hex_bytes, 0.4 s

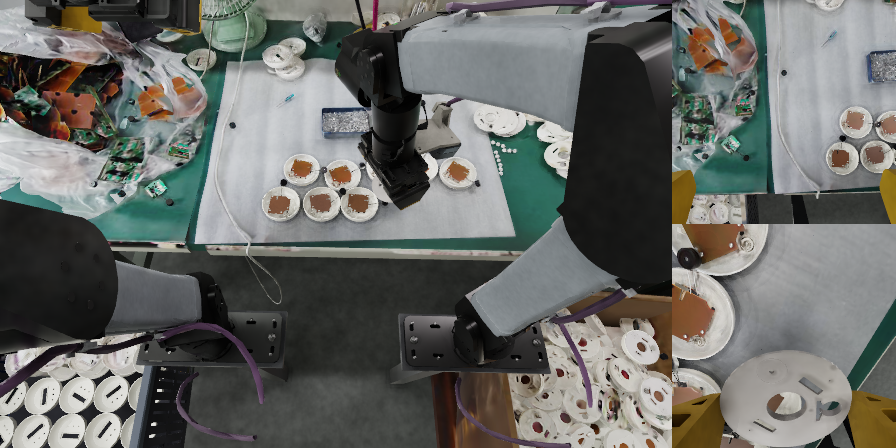R 90 481 317, 12 99 3, 43 -2 -90, 58. L -212 246 369, 3 88 48, 100 -1 -4, 93. Camera 768, 0 89 45, 100 0 0

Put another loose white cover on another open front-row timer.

63E6907E982E769723829800800800800800800000
